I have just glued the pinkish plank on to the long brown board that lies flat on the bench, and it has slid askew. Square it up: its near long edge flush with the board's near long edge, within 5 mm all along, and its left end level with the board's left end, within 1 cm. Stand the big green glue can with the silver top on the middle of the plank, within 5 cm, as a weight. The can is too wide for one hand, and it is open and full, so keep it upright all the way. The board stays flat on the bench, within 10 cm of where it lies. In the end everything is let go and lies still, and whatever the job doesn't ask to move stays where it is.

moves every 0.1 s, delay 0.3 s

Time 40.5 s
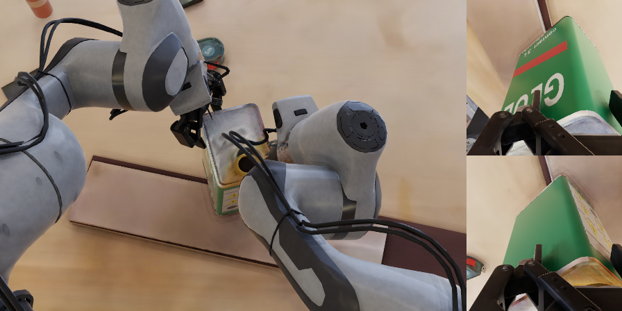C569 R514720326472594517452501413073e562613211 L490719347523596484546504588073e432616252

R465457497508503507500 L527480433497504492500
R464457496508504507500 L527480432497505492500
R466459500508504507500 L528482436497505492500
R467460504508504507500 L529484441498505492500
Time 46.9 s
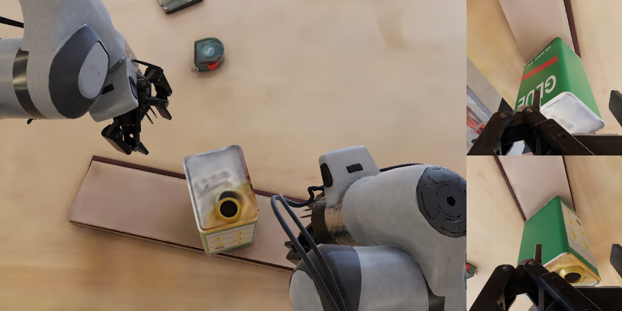C569 R527698296473595515450500413073e568629168 L467698337523596486549501587073e422611231

hold
hold
hold
hold
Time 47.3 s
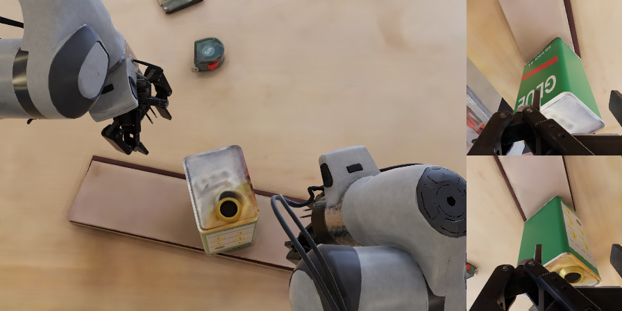C569 R527698296473595515450500413073e568629168 L467698337523596486549501587073e422611231

hold
hold
hold
hold
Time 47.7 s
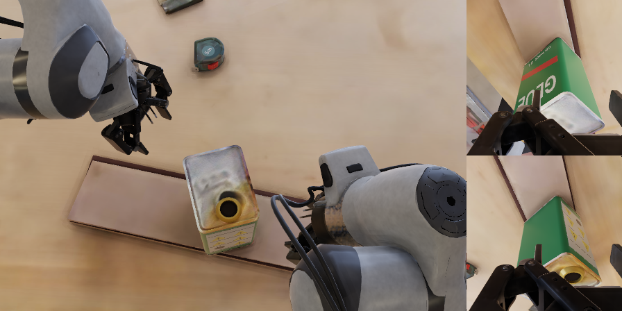C569 R527698296473595515450500413073e568629168 L467698337523596486549501587073e422611231

done
